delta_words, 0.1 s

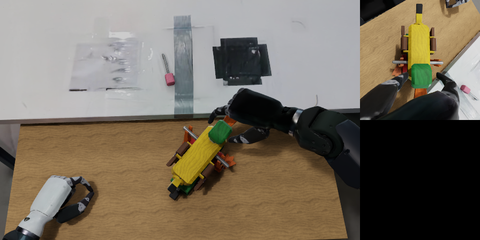R 94 793 338, -46 88 -10, -73 -32 60, 52, tips 0 95 172, 1 164 187, -13 98 116, -31 103 119, -51 105 116. L -210 930 241, 89 39 24, -3 -46 89, 0, tips 37 99 170, 37 122 179, 37 94 119, 53 96 115, 70 102 112. Camera 905, 0 91 42, 100 0 0

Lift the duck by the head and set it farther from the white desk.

R left 2 down 7 tipaway 0 open 6t500500500i500500500 L right 0t500500500i500500500l500500500
